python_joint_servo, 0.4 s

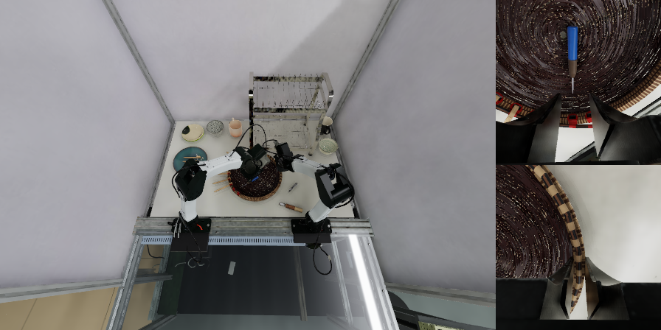R joints 25 94 51 -16 8 11, 327 -171 46, 52 10 -85, 21 -98 2, 14. L joints -51 110 84 -49 0 2, 244 10 87, 16 -21 -96, -80 -60 0, 36. Camera -190 -4 979, 50 2 -87, 1 -100 -2
right.servo_j([0.437, 1.642, 0.886, -0.272, 0.136, 0.186])
right.gripper.move(0.014)
left.servo_j([-0.887, 1.915, 1.468, -0.863, 0.006, 0.039])
left.gripper.move(0.036)

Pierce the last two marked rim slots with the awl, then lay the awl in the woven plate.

right.servo_j([0.437, 1.650, 0.898, -0.300, 0.147, 0.180])
right.gripper.move(0.000)
left.servo_j([-0.887, 1.920, 1.477, -0.813, 0.021, 0.035])
